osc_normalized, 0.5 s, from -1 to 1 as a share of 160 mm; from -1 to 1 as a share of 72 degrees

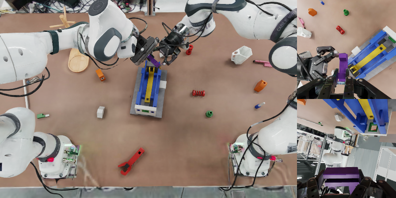R 381 -3 291, -71 69 -15, -65 -72 -25, 70. L 379 16 333, 8 -46 -89, -61 68 -41, 17. Camera -86 22 1039, 34 0 -94, -1 -100 0

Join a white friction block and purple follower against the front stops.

[0.122, -0.118, 0.031, 0.002, 0.000, 0.003, -1.00, 0.000, 0.000, 0.000, 0.001, -0.001, 0.000, 1.00]
